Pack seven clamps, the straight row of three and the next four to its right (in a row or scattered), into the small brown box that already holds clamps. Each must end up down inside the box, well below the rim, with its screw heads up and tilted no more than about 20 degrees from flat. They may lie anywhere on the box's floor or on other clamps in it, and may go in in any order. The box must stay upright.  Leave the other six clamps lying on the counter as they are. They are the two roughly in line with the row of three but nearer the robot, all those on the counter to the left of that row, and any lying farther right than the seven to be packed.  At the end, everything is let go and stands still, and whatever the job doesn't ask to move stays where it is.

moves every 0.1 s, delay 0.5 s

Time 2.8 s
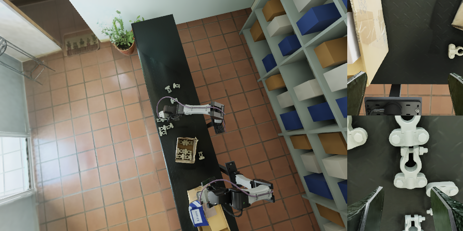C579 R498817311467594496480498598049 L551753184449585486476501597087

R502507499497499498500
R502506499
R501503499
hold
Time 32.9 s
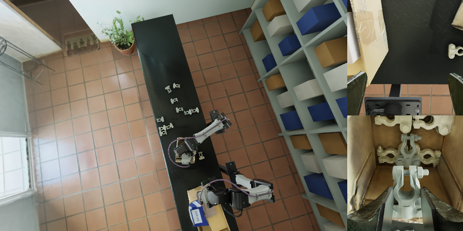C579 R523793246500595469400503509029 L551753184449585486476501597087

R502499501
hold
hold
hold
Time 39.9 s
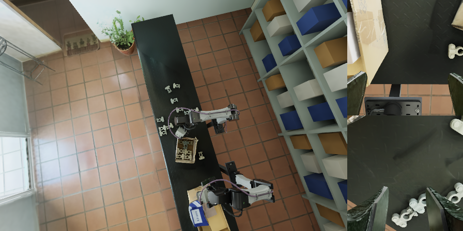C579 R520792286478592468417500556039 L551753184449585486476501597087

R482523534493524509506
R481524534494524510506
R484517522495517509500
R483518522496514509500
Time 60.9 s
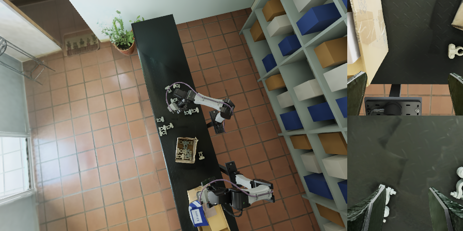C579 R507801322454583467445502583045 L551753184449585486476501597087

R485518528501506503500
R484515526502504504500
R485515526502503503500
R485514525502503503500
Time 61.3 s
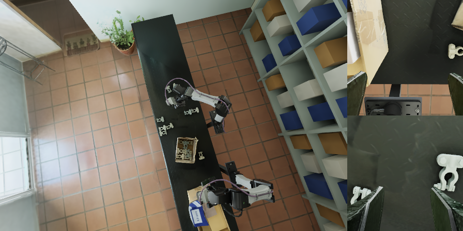C579 R504808334451584474457503590049 L551753184449585486476501597087

R485511522502502504500
R485509520502501504500
R486509519502501504500
R486509518502501504500
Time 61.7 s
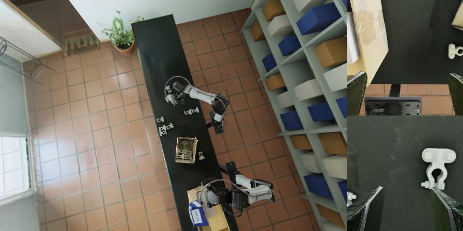C579 R504813340451584477462504593049 L551753184449585486476501597087

R487510517501500504500
R487510517501500503500
R487508515501500504500
R488506511501500504500
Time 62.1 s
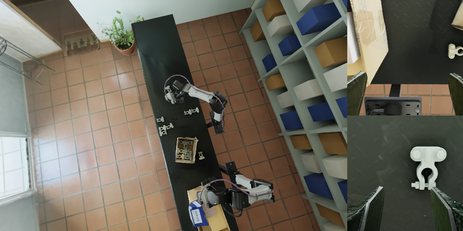C579 R503816344451584478464504593049 L551753184449585486476501597087

R489505509501500504500
R490505509501500503500
R490505508501500503500
R490505508501500503500
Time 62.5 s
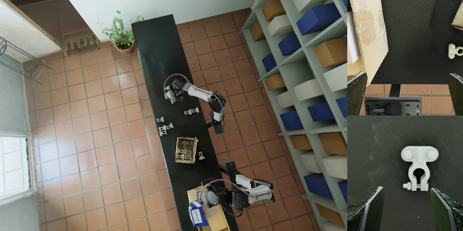C579 R502818346451584479465503594049 L551753184449585486476501597087

R491504507500500503500
R493502505
R495500503
R497499500
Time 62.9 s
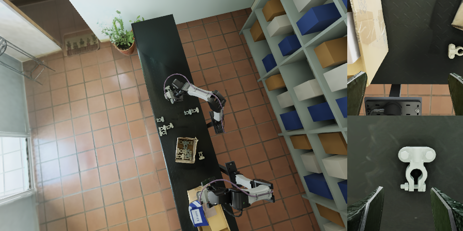C579 R501818347450584479465503594049 L551753184449585486476501597087

R499499498
R500500498
hold
hold
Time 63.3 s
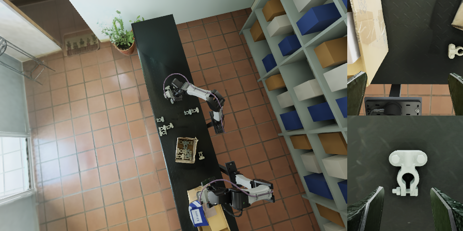C579 R500819349449583480465501594049 L551753184449585486476501597087

hold
R501512500
R501523500
R502530500
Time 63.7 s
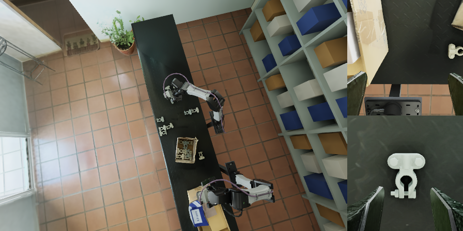C579 R499819349448583479465501594049 L551753184449585486476501597087

R505534498
R506529496
R505521497
R504513497
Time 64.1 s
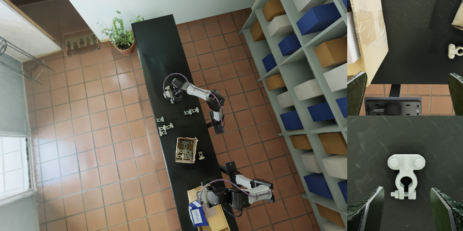C579 R498820349447582479465501594049 L551753184449585486476501597087

R505509497
R506509496
R508510495
R508510494
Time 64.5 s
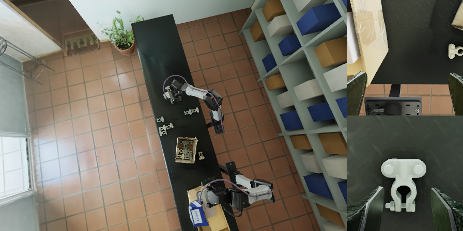C579 R498828350447582479465501594049 L551753184449585486476501597087

R508510494
R507508495
R504505497
R502502499500500499460
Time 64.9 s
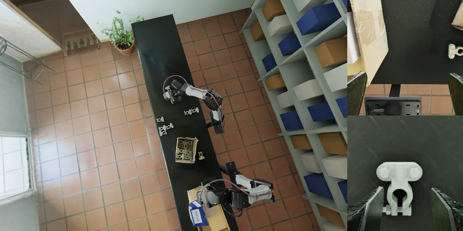C579 R497827351446582480465499594049 L551753184449585486476501597087

R501501500500500500460
R501501500500500500466
R501500499500500499472
R501500499500500499472
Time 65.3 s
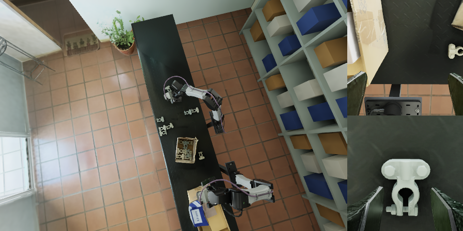C579 R499830349448583479465501594049 L551753184449585486476501597087

R501500499500500499472
R501489499
R501477499
R501461495
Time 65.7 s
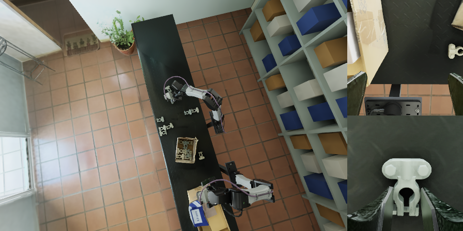C579 R499830349448583479465501594028 L551753184449585486476501597087

R500445492
R500433478502501502490
R501426466503502503490
R504428453503504503490
R509438448501506501490
R515450447500510498490
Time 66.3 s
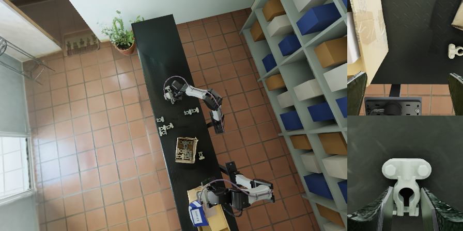C579 R500829348450583478465504593028 L551753184449585486476501597087

R517457447500513496490
R516462452500514497490
R515465458500514498490
R515469467501514499490
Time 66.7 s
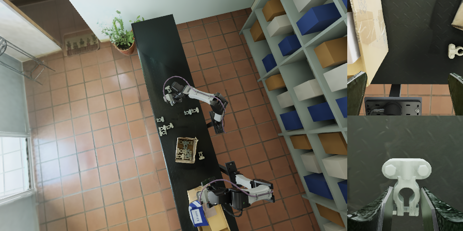C579 R498810338446581479463499593028 L551753184449585486476501597087

R514472469501514499490
R514472467502514499490
R513472467502513500490
R513472467502514501490
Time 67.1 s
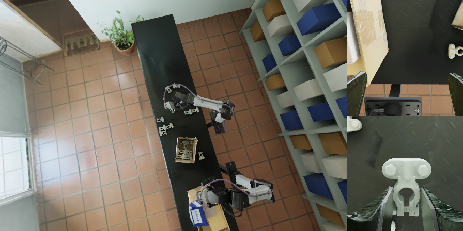C579 R501798318446582481468501595028 L551753184449585486476501597087

R512472467502514502490
R510472469502514502490
R509472468502515503490
R508470469502516504490
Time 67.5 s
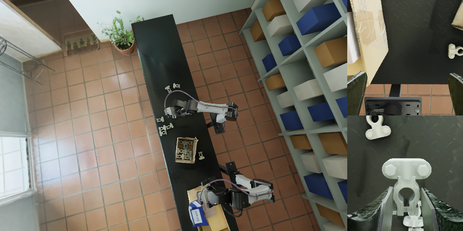C579 R503794305448584484474502597028 L551753184449585486476501597087

R505467470502515506490
R503466470502515508490
R503468469502516508490
R503471470502516507490
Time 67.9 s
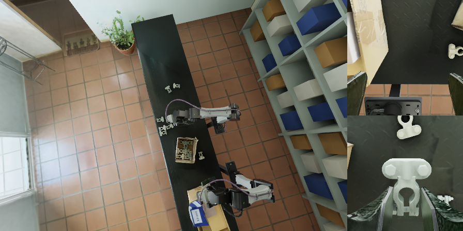C579 R506792293450585486479503598028 L551753184449585486476501597087

R502474469502516507490
R501480469502516506490
R501485471502516505490
R501487470502515505490
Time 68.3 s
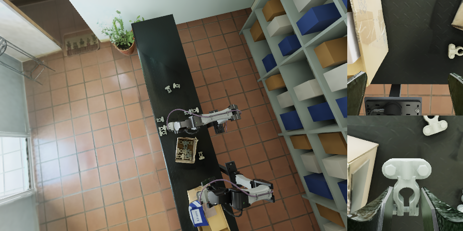C579 R509790280450586491485502599028 L551753184449585486476501597087

R500486469501515506490
R500486470501514507490
R500488469501513507490
R500490470502513506490
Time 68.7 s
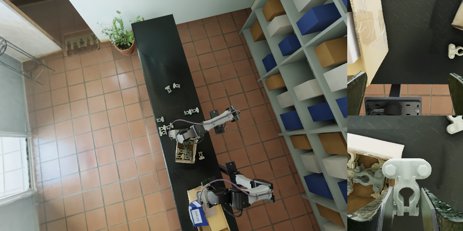C579 R511787266448585495491501600028 L551753184449585486476501597087

R498491471502512506490
R497489483501510507490
R497488489501509507490
R497486491501508507490
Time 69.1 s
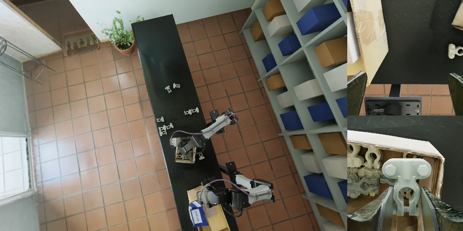C579 R514789253449586498497500600028 L551753184449585486476501597087

R496487489502507507490
R496489489502506506490
R497488492502506506490
R495486496502506507490
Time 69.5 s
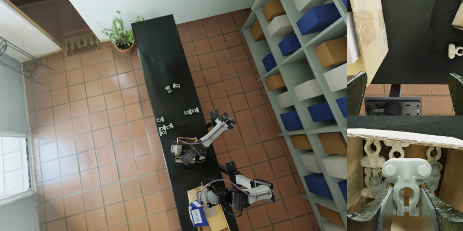C579 R515792242449586501502500600028 L551753184449585486476501597087

R495485497502505507490
R495485496502505507490
R495486496502504507490
R495486497502504506490
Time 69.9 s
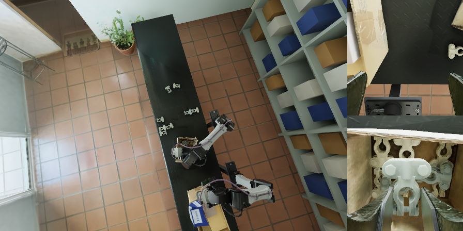C579 R516793236449586502504500600028 L551753184449585486476501597087

R495485500502504506490
R494483502501504507490
R494483503501504507490
R495483504502504507490
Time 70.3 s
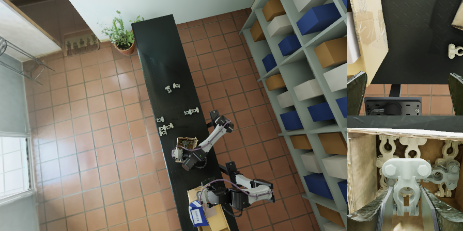C579 R516794234449586503505500600028 L551753184449585486476501597087

R495483504502504507490
R495483504502504507490
R495484504501503506490
R496488504501503504490
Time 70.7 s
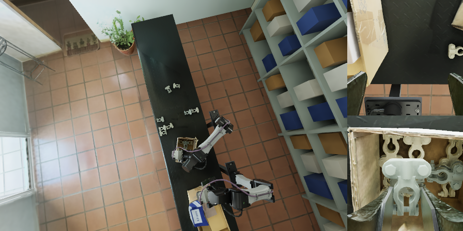C579 R516794233449586503506500600028 L551753184449585486476501597087

R498492504501502503490
R499494502
R500497501
R501497500
R500497499
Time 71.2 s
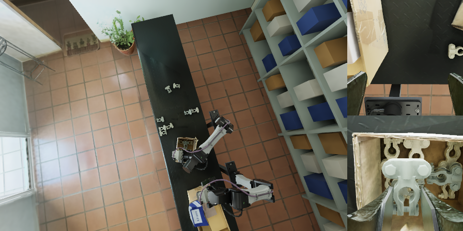C579 R515792233445583505508499600028 L551753184449585486476501597087

R500497499
R500497499
R500498499
R500498500
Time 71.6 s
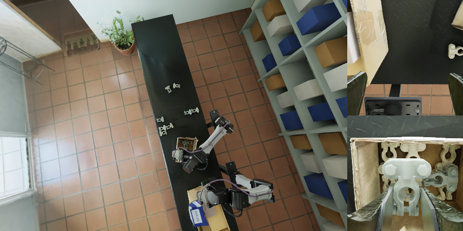C579 R514791233444583507510498600028 L551753184449585486476501597087

hold
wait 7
R501502500
R497504498
R493507496
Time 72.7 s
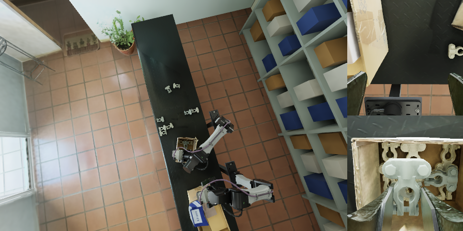C579 R514790234443582506510499600028 L551753184449585486476501597087

R493507496
R494507495
R494523495
R494538495
R494544495
R495550495
R492549492
R492551492
R492552492
R491553491
R492548492
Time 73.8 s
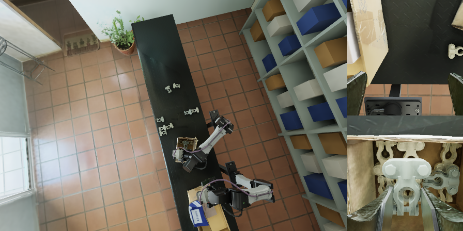C579 R515798234445583508509497600028 L551753184449585486476501597087

R493543493
R494531494
R494524495
R496521497
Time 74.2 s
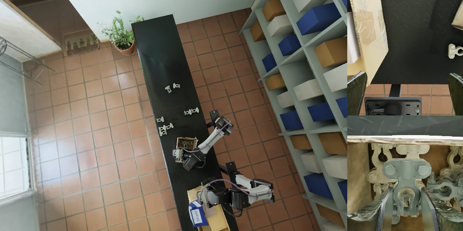C579 R515809234444583507509498600028 L551753184449585486476501597087

R498522498
R499522499
R499522500
R500520501
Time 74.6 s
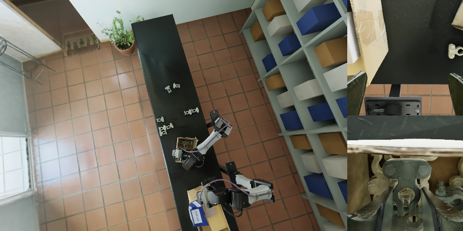C579 R514814233443582506509499600028 L551753184449585486476501597087

R500512500
R499504499499500499514
R498501499499501500512
R499501499499501499511
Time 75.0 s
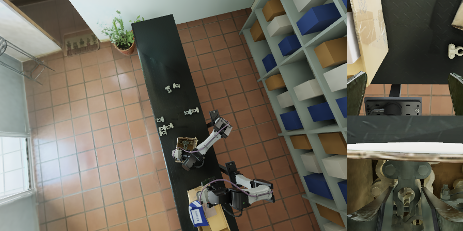C579 R513816232443582505509500600028 L551753184449585486476501597087

hold
R501501501
hold
R501486501
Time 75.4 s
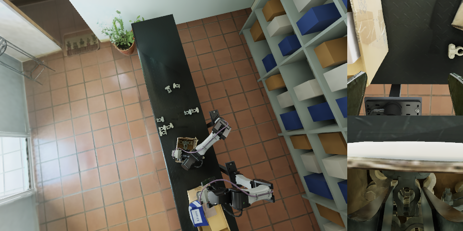C579 R513819232443582506509499600039 L551753184449585486476501597087

R501473501
R501456500
R501444502
R504436504
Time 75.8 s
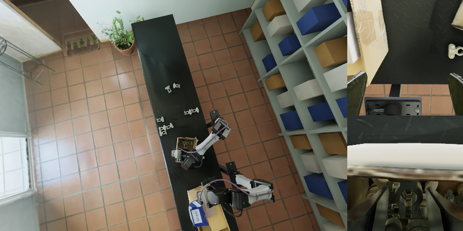C579 R513820232444583506509499600039 L551753184449585486476501597087

R505430503
R506429502
R509432505
R513454510
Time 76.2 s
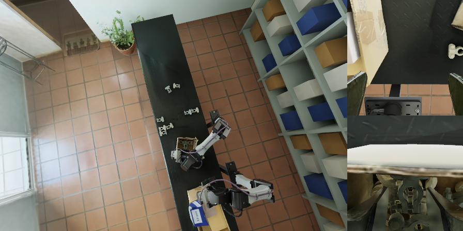C579 R512815232445583507509498600039 L551753184449585486476501597087

R515472512
R514484511
R511485508
R509484505
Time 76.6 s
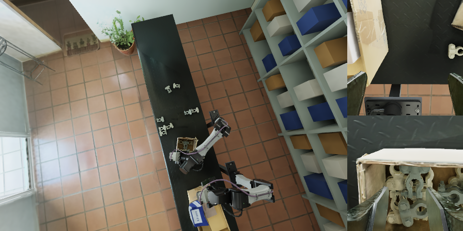C579 R509798229443582505509500600039 L551753184449585486476501597087

R508483504
R506483503
R504485501498500502500
R502491500
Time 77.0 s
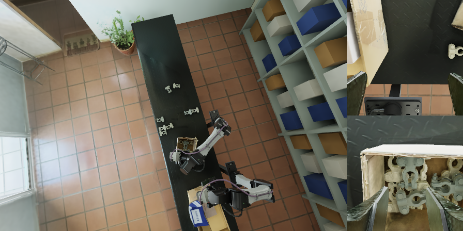C579 R511793231445583507509498600039 L551753184449585486476501597087

hold
R500503500
R500504499
R499503499
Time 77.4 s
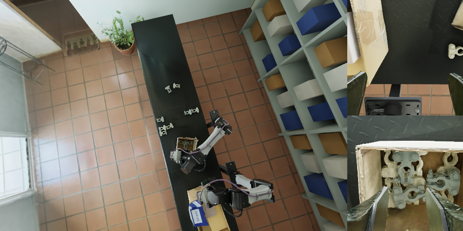C579 R512790232445583507510498600039 L551753184449585486476501597087

R499504499
R499503499
R499503499
R500503500
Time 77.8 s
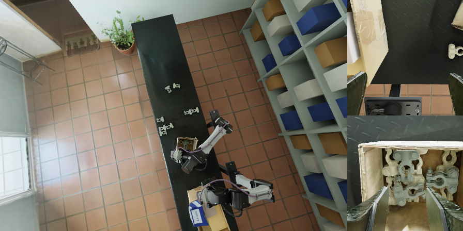C579 R513788233444583506510500600039 L551753184449585486476501597087

R500503500
R500504500
R499503515
R498504531
R499503531
R494495536498499502500
R492491534495498504500
R494494538496497503500
R492495539496497503500
R491497538496496503500
R492499536497496503500
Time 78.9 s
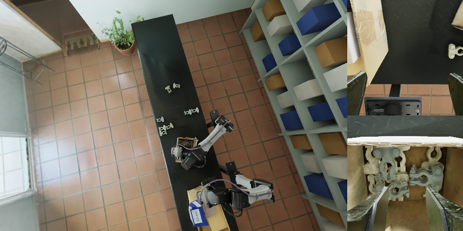C579 R514791240447584510511495599039 L551753184449585486476501597087

R492499537497496503500
R492498536497495504500
R492498536496495504500
R492499537497494504500
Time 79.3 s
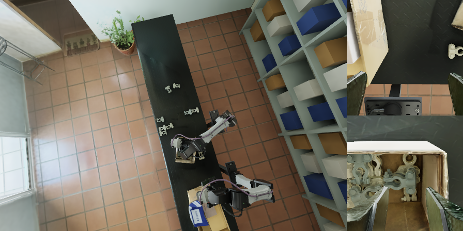C579 R513790256447584510512496599039 L551753184449585486476501597087

R491499537497494504500
R491500535497494504500
R491500535497493504500
R492501536497493505500
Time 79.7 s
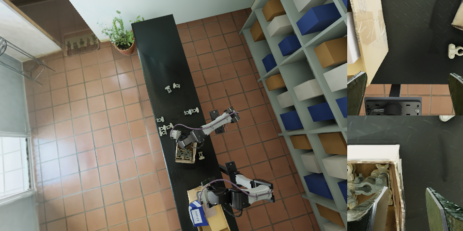C579 R513791270448585510513496599039 L551753184449585486476501597087

R492501536497493505500
R491501536498493505500
R490500536498492506500
R490501534498492506500
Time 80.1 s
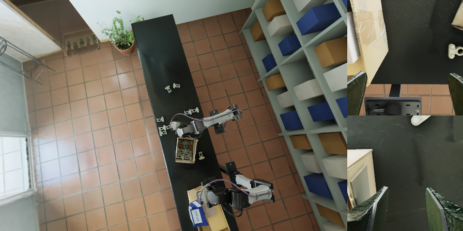C579 R512792283449585510513497599039 L551753184449585486476501597087

R491502536498492506500
R489502536498492507500
R489503536499493506500
R489505536499492506500
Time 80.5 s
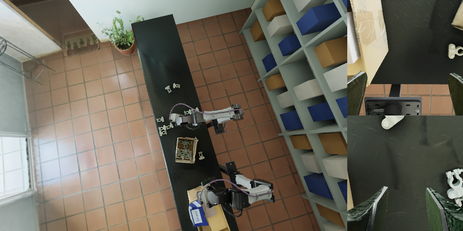C579 R511793297449586509512497599039 L551753184449585486476501597087

R488508537499492505500
R488510537499492504500
R487511538499492504500
R485508538499492506500
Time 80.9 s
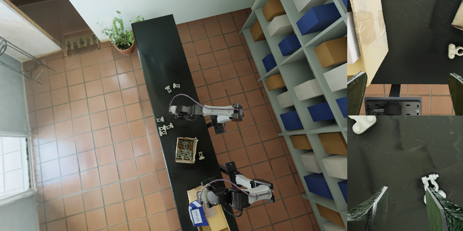C579 R511795311449586508512498599039 L551753184449585486476501597087

R483504539500493507500
R480501541501493509505
R479500543501493509505
R480502543501493509500
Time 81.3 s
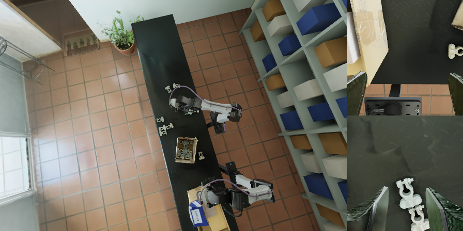C579 R512798324450586506511499599039 L551753184449585486476501597087

R481504544501493508500
R482505543501493508500
R483505542501493508500
R483507543502494508505
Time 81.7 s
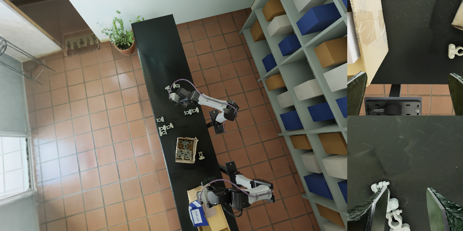C579 R511802337451587504509501600043 L551753184449585486476501597087

R484508544502494508505
R484509544502494507500
R485510545501494507500
R486512544501495507500
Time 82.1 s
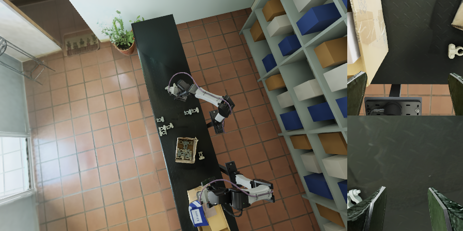C579 R510806349450587503508502600044 L551753184449585486476501597087

R488512540501495507500
R490509528501495506500
R489507523501495506500
R488506521501496506500
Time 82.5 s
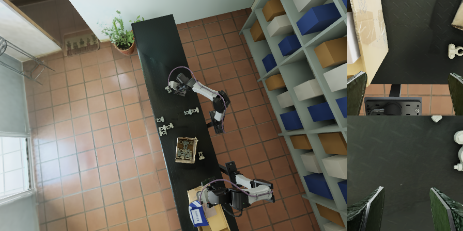C579 R509810362450586502507501600048 L551753184449585486476501597087

R489507522500496506500
R492509520500497505500
R493508517500497505500
R493506514500497505500
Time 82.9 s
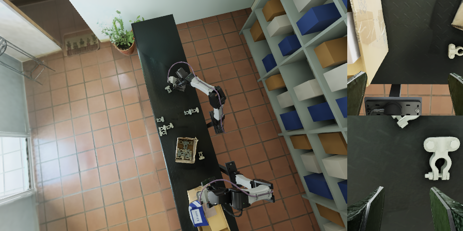C579 R508815373449586502505501600048 L551753184449585486476501597087

R492504514500497506500
R492504514500498506500
R493505514500498505500
R493505513500498505500
